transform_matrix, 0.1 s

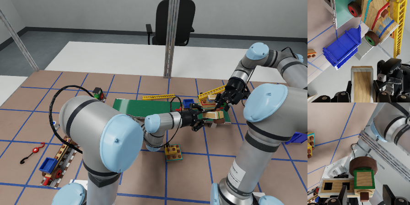R 403 -246 312, -79 51 -34, -58 -43 69, 54. L 392 -183 272, 39 -89 -21, 70 14 69, 31. Camera -110 57 897, 67 3 -74, 6 -100 1
right matrix: -0.209 -0.582 -0.786 0.403 -0.742 -0.429 0.515 -0.246 -0.637 0.691 -0.343 0.312; gripper: 0.054
left matrix: 0.591 0.704 0.394 0.392 0.423 0.145 -0.894 -0.183 -0.687 0.695 -0.213 0.272; gripper: 0.031

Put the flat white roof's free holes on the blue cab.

right matrix: -0.210 -0.583 -0.785 0.407 -0.742 -0.428 0.516 -0.250 -0.637 0.691 -0.342 0.312; gripper: 0.072
left matrix: 0.590 0.704 0.394 0.392 0.424 0.145 -0.894 -0.183 -0.687 0.695 -0.213 0.272; gripper: 0.000
